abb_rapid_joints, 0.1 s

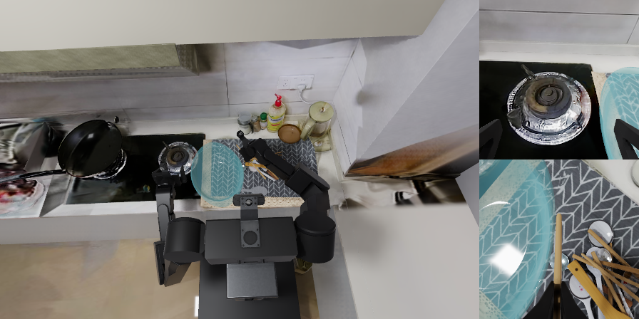R joints -45 16 53 -93 -44 -17 80, 486 -1 170, 33 33 -88, 63 -78 -6, 5. L joints -7 -18 18 118 26 -5 -46, 401 347 199, 93 1 -37, 2 -100 3, 100. Camera -171 23 1298, 48 0 -88, -3 -100 -2
T_ROB_R: MoveAbsJ [-45.0,15.7,53.1,-93.0,-43.9,-17.3,80.0], vmax, fine, tool0;
T_ROB_R: g_MoveTo 5.0;
T_ROB_L: MoveAbsJ [-7.0,-18.2,17.6,117.5,25.7,-4.7,-46.2], vmax, fine, tool0;
T_ROB_L: g_MoveTo 99.6;

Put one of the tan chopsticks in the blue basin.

T_ROB_R: MoveAbsJ [-46.9,12.2,57.2,-90.3,-44.3,-22.7,79.9], vmax, fine, tool0;
T_ROB_R: g_MoveTo 0.0;
T_ROB_L: g_MoveTo 99.3;
